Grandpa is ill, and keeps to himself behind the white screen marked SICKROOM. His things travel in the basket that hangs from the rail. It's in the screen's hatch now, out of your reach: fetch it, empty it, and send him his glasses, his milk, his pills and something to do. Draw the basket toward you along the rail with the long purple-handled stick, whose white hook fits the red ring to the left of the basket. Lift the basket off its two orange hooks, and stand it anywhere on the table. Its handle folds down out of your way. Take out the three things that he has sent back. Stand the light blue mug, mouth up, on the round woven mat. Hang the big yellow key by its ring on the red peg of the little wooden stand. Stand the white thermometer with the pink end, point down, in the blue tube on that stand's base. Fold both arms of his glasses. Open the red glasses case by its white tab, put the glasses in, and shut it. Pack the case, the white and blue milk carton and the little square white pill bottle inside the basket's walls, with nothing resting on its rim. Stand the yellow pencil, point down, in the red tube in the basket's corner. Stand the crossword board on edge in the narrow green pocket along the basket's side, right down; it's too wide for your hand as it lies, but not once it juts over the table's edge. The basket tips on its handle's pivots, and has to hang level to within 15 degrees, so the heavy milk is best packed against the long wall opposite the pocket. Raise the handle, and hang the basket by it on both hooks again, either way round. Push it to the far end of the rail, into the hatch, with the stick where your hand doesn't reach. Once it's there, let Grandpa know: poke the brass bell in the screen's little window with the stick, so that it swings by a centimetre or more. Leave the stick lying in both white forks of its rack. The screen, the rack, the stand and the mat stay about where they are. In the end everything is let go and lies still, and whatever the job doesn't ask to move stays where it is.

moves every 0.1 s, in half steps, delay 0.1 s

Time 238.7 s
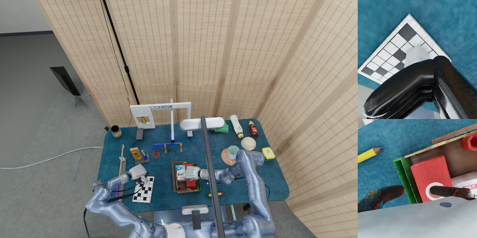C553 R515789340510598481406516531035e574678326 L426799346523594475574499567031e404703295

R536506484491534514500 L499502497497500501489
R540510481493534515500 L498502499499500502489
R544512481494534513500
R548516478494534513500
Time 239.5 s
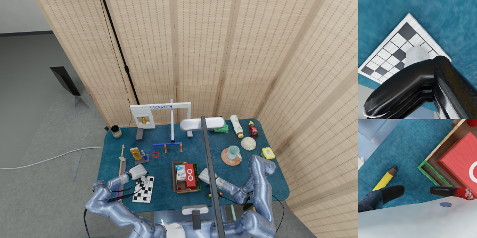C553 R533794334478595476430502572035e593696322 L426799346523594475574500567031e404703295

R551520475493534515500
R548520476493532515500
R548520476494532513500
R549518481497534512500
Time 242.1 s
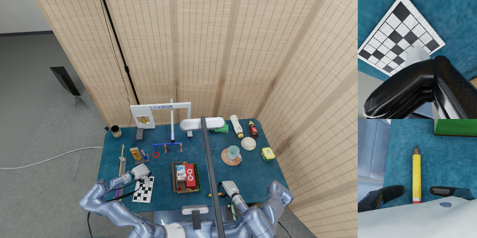C553 R556802324443582493488500599034e613720299 L434791344523594474574501567031e404690295

L562468504503494499490
L563468503501494498490
L561468502501494498490
L565470502501494498490
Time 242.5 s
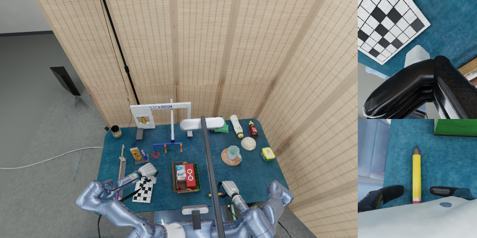C553 R556802324443582493488500599034e613720299 L447785343523594475572501570031e404681295

L565470503
L563472503501494498490
L566472500501494498490
L564474499500494496490
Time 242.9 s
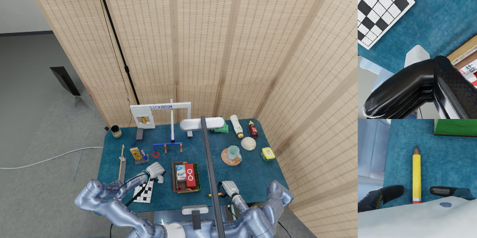C553 R556802324443582493488500599034e613720299 L461780341523594476570501571031e405677295

L564476499502494496490
L568480496499494497490
L570482492498494495490
L569492494500494496490
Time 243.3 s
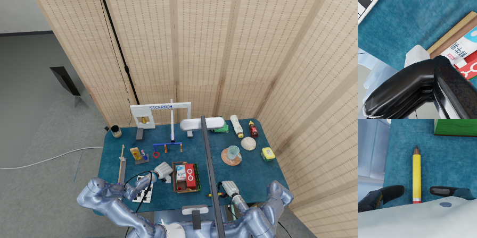C553 R556802324443582493488500599034e613720299 L474777340523595477569501572031e408678298

L568500496499492497490
L562504495497494497490
L538502500497494497490
L521514503
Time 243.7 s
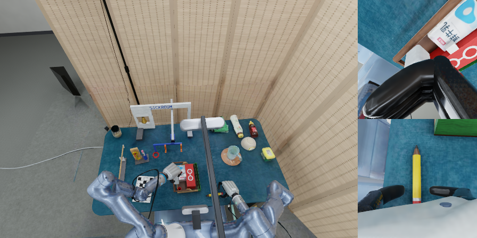C553 R556802324443582493488500599034e613720299 L485777338525594477567500574031e413681305

L516524508
L515526507
L512518508
L510514507
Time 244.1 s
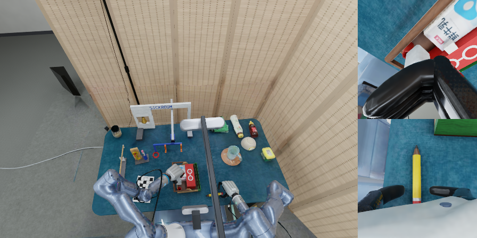C553 R556802324443582493488500599034e613720299 L489782338525594477567501574031e416686308

L508512506503496499490
L506512505
L506512505
L505512509
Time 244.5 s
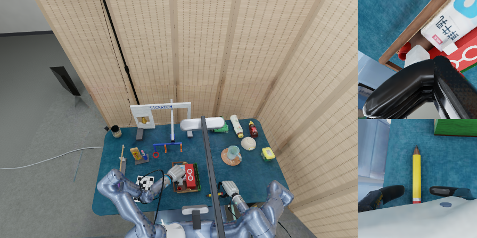C553 R556802324443582493488500599034e613720299 L491785339526594477566500575031e418690310

L506508507
L502502505
L499500506
L497500505
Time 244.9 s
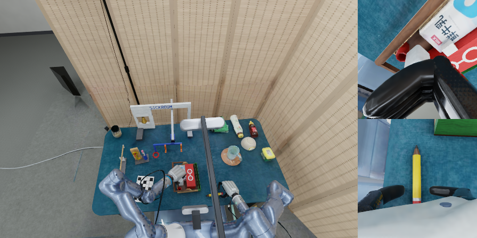C553 R556802324443582493488500599034e613720299 L491786339526594478566500575031e418692311

L497498505
L499498506
L500498504
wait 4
L500514500498498499490
L501530498
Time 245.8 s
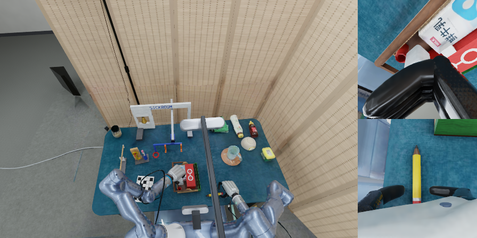C553 R556802324443582493488500599034e613720299 L491787340526594478565500576031e419693311

L502538496
L500536496
L499524497
L499520497
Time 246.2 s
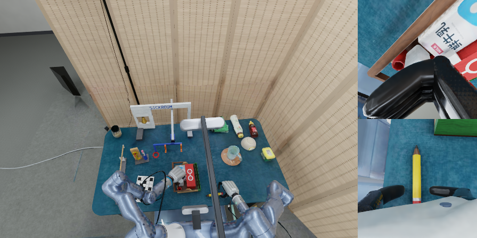C553 R556802324443582493488500599034e613720299 L491793340526594478565500576031e419698311

L501518498
L499518497
L501516498
L499512497
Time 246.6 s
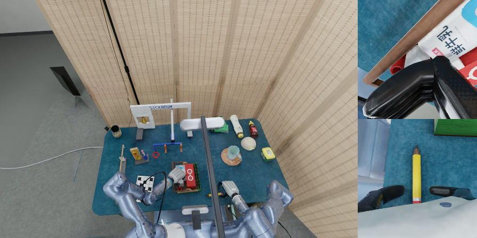C553 R556802324443582493488500599034e613720299 L491796340527594478565500576031e420702311

L500512496
L499516497
L500516496
L500510496498502499519
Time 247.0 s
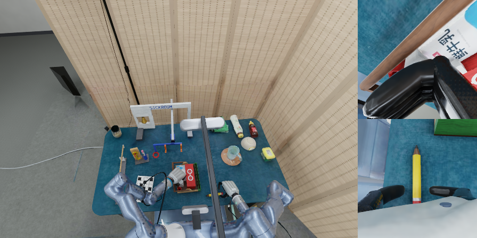C553 R556802324443582493488500599034e613720299 L492799340527594478565500576031e420703311

L499504497498502499519
L498502499500500500508
hold
hold
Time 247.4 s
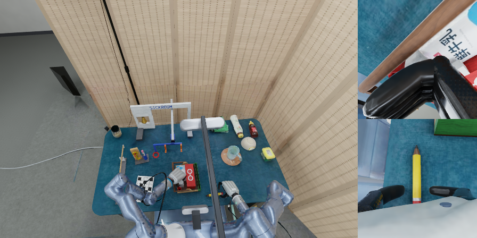C553 R556802324443582493488500599034e613720299 L492799340527593477565500576037e420704311

hold
hold
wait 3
R500520500 L500474500
R500538500 L500446500
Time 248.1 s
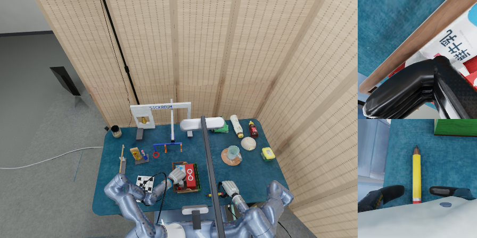C553 R557803324443582493488500599034e613721299 L492798338527593476565500576037e419701310

R498540499 L480436510501500503521
R498534499 L460440515500498504521
R500526500 L460456515500498504512
R499520502 L454472514499498506512
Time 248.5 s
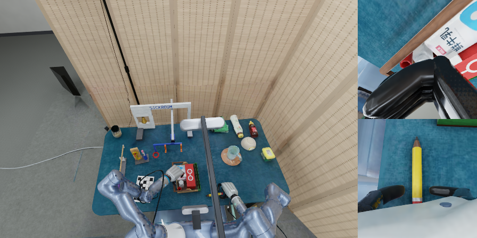C553 R557810323443582493488500599034e612725297 L485787340525594476564502577055e416689309

R499518502 L440480514498498508511
R498518499 L430484518499498511507
R498510499 L456492510501500507500
R497504501500500500484 L456504510500500509500
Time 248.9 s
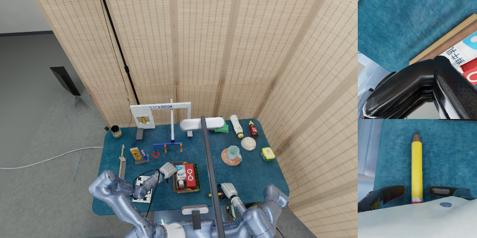C553 R557813323443582493488500599034e611727297 L475784343521595476563506577063e413681305

R499502502500500500484 L442512511498498510500
L427516519499496513500
L457510511498498508500
R499500502502500501485 L459514508498498508500
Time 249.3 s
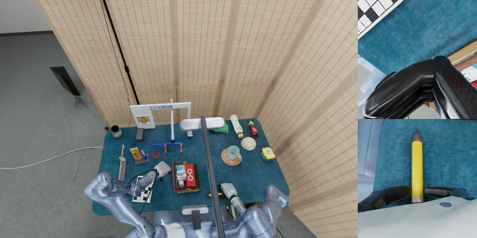C553 R557813323443582493488500599017e611727297 L464786345514596475561512578063e411679303

R499502502502500501485 L447524511498498510500
R500502500500500500491 L432530515498496514500
R501500498500500500491 L461518508498498508500
R501500498500500500491 L464518506497498505500e489510490
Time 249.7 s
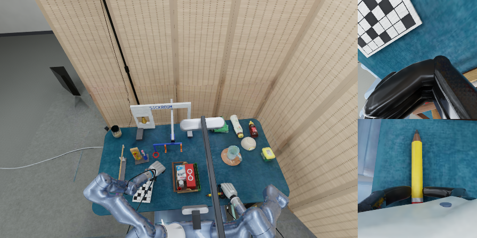C553 R556813324443582493488499599014e611727296 L453791348508596473558517579063e410680302

L447526509498498510500
L440528512497498512500
L465518508499500506500
L471514506500500504500
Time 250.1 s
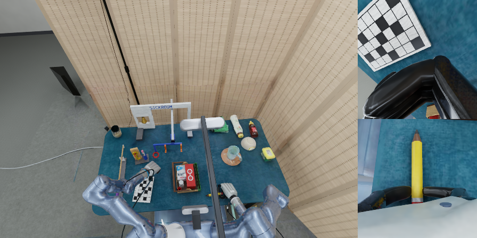C553 R556813324443582494488499599014e611727296 L443796350502596472556522580063e409682300

L471516506498500504500
L469514505499500506500
L479512503
L483510503
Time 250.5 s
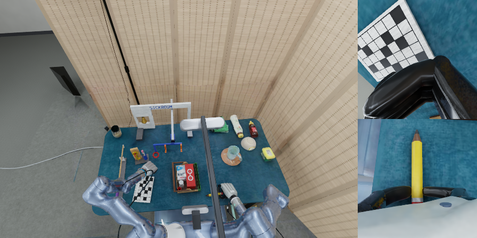C553 R557813324443582494488499599014e611727296 L438798351500596472555524580063e408684300

L484508501499500502500
L486508502
L488508503499500502500
L487506500
